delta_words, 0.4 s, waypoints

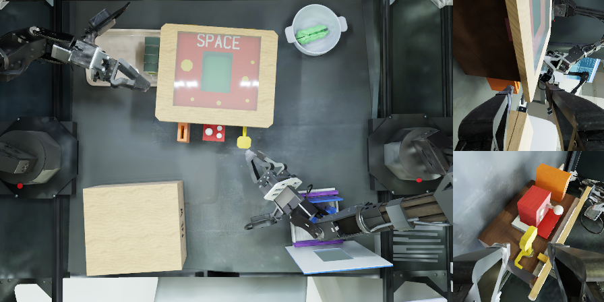R 77 770 12, -61 41 68, -53 -85 4, 40. L -168 728 162, 90 32 -30, 31 -95 -10, 35. Camera 886, 2 100 3, 100 -2 0

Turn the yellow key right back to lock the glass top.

R left 19 down 13 away 21 tipaway 0 open 1 L left 7 down 2 away 37 tipnear 5 ccw 26 tipleft 9 open 1
